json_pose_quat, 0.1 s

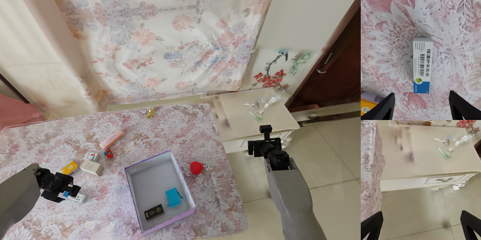R 587 -295 196, 77 -9 -64, 2 -99 16, 89. L 376 594 101, 0 0 -100, -97 23 0, 62. Base. Camera 158 61 936, 60 2 -80, 2 -100 -2
{"right": {"position": [0.587, -0.295, 0.196], "rotation": [0.069, 0.903, 0.044, 0.421], "gripper": 0.089}, "left": {"position": [0.376, 0.594, 0.101], "rotation": [0.002, -0.621, 0.784, 0.001], "gripper": 0.062}, "base": [0.000, 0.000, 0.000]}

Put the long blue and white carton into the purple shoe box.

{"left": {"position": [0.377, 0.597, 0.095], "rotation": [0.002, -0.620, 0.785, 0.000], "gripper": 0.063}}
